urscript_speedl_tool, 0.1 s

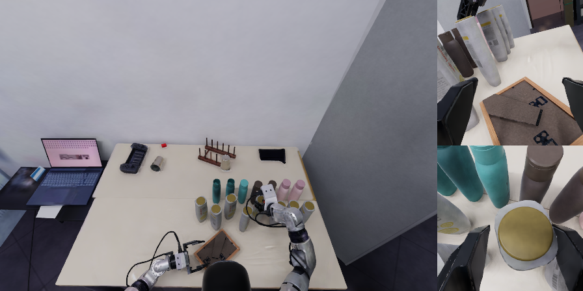R 206 835 459, -22 70 68, 96 2 28, 52. L -40 886 258, 96 2 28, 26 32 -91, 75. Camera 1009, 1 72 69, 100 -2 0

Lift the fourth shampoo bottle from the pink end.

speedl(in_tool([0.000, 0.008, 0.021, -0.02, 0.01, -0.01]), a=5) # right
rq_move(92) # right
speedl(in_tool([0.000, 0.000, 0.000, 0.00, 0.00, 0.00]), a=5) # left
rq_move(21) # left
